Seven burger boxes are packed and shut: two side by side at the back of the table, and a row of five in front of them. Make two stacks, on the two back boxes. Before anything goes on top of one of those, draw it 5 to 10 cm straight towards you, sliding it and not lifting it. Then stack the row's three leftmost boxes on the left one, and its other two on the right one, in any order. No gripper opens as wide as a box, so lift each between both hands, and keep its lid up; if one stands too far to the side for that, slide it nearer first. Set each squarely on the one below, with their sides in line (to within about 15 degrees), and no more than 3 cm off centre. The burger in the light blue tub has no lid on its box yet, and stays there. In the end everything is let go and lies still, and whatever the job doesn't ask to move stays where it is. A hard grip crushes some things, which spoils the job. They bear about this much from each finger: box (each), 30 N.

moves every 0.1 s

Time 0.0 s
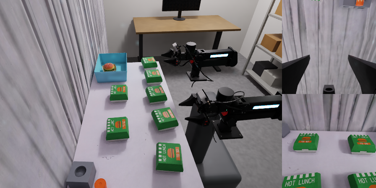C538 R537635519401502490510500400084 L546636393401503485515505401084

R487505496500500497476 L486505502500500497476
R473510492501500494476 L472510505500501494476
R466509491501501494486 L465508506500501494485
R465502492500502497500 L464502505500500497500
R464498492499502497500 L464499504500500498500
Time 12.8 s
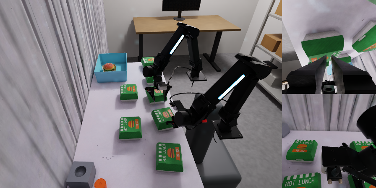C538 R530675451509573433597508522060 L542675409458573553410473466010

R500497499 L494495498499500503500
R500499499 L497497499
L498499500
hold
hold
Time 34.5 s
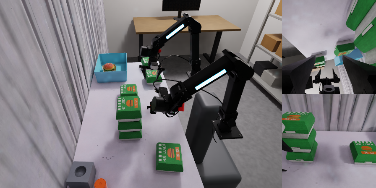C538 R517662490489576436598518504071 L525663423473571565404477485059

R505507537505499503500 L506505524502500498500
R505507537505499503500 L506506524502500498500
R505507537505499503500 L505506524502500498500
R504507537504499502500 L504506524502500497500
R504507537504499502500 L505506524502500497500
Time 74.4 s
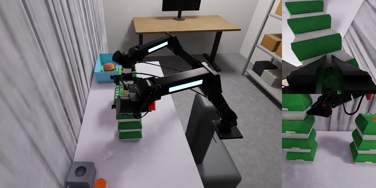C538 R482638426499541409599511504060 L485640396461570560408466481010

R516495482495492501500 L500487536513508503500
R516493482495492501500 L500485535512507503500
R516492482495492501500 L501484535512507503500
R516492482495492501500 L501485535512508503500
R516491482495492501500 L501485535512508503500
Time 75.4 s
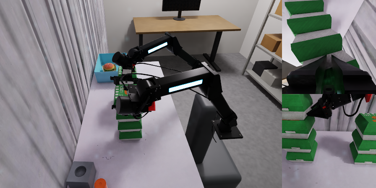C538 R482639426499541409599511504060 L485641396461570560408466480010

R516491483496493501500 L500484535512508503500
R512492493497494501500 L500486522510506503500
R508494503498496500500 L499488509507504503500
R504496511500498499500 L498490497504503502500
R501497517501500498500 L497493484500500503500
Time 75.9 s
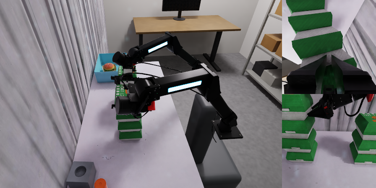C538 R483639428501541409599510505060 L485639396463569562407467482010

R508498520502501499524 L508497481498499502540
R516499519504502499524 L518499482497499501540
R526496511504501501514 L526496491498500502540
R531494505504500502500 L530494497499500503540
R534494503503500502500 L531494500499501503529
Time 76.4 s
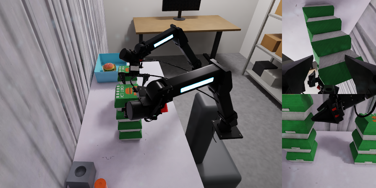C538 R494638435500547412600507504083 L498639391463571560407468481074

R534495503503500502500 L531494500499501503514
R532495505503500502500 L531494500500500503500
R531495506504500502500 L531494500500500503500
R529495510503501501500 L531494500500501503500
R527496513503501501500 L531494501500501503500
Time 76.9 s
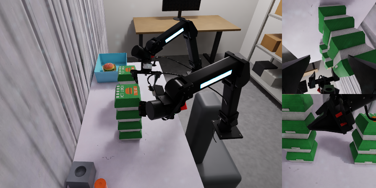C538 R509637438499552415600508504083 L514637390462572559408467481082

R523496517 L532495503501501503500
R522497520 L533495503501501503500
R512498514 L519495503501501503500
R508497515 L517495503501501503500
R510497517 L518497504
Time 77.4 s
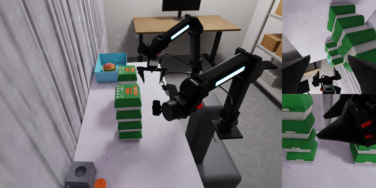C538 R517636446498554416600509503083 L526637391462571559408466481082

R511496518 L519496503
R508496511 L510496503
R507498509 L508496503
R507498509 L509496503
R506497510 L510496503
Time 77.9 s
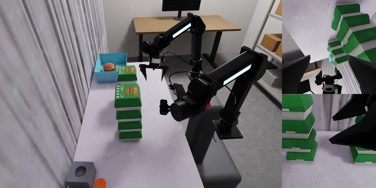C538 R520636452497553416600509503083 L533636391462571559408466482082

R506497508 L508496502
R506497507 L506496502
R506497507 L506496503
R505497507 L506497503
R505497506 L505497503
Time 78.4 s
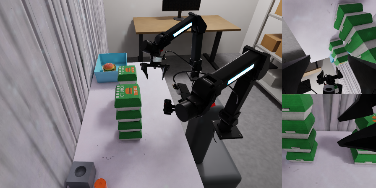C538 R521636455497553416600509503083 L537636392462571559408466482082

R504497504 L502497502
R503497502 L500496502
R502497500 L499496502
R502497500 L499496502
R502497500 L499496502
R502497500 L498497502
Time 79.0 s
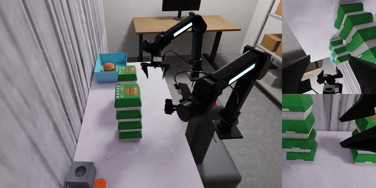C538 R522636456498553415600509503083 L537636392461571559408465482082

R501497500 L499498501
R501498500
hold
hold
hold
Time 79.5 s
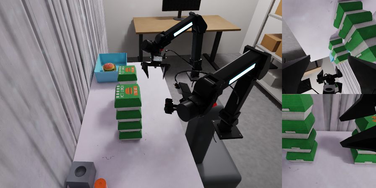C538 R522635456498553415600509504083 L537635392461570560408464482082

hold
hold
hold
hold
hold
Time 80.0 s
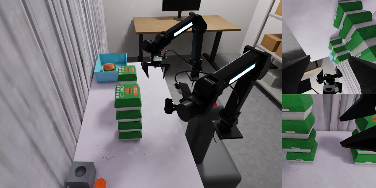C538 R522635456498553415600509504083 L537635392461570560408464482082

hold
hold
hold
hold
hold
